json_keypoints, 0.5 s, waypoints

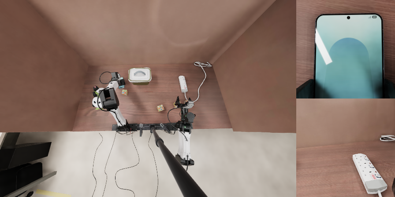R 246 -276 189, 99 -11 -4, -11 -99 -9, 96. L 498 356 15, 47 10 -88, 21 -98 0, 70. Camera 26 45 891, 30 -1 -95, -1 -100 0
{"right": {"points": [126.3, -263.7, 193.2, 251.9, -218.9, 193.6, 239.2, -334.0, 183.5]}, "left": {"points": [441.6, 344.2, 120.3, 507.4, 312.1, 15.0, 488.1, 400.5, 14.8]}}

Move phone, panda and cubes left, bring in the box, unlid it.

{"right": {"points": [126.3, -263.7, 193.3, 251.9, -218.9, 193.8, 239.2, -334.0, 183.7]}, "left": {"points": [441.8, 344.5, 119.7, 510.2, 300.5, 14.6, 486.1, 412.2, 14.3]}}
